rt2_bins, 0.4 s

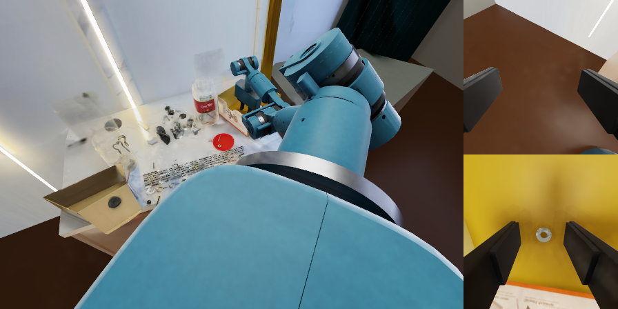R 353 -865 35, 11 -10 -99, -94 31 -13, 41. L 527 426 45, 74 2 -67, 0 -100 -3, 72. Base. Head -63 54. Camera 27 -56 841, 26 -52 -81, -89 -45 0

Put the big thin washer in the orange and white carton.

0 121 136 177 129 128 124 111 128 128 128 128 128 128 0 128 128 128 128 128
